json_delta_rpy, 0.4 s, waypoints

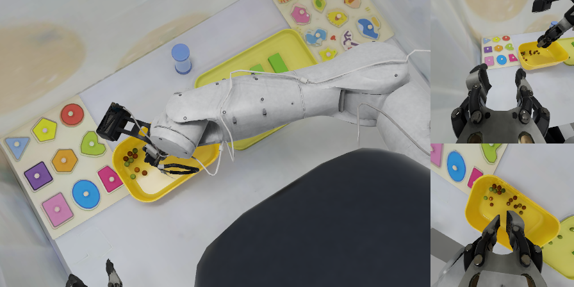R 406 47 88, 19 30 -94, 55 -82 -15, 13. L 245 260 185, 92 -17 -34, -18 -98 0, 54. Camera 191 24 1025, 16 -10 -98, -55 -84 0

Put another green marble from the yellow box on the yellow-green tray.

{"right": {"position": {"x": -10.3, "y": 44.9, "z": -14.2}, "rotation": {"roll": 4.4, "pitch": 2.9, "yaw": -9.1}}, "left": {"position": {"x": 0.1, "y": 0.0, "z": 0.1}, "rotation": {"roll": 0.0, "pitch": 0.0, "yaw": -0.1}}}
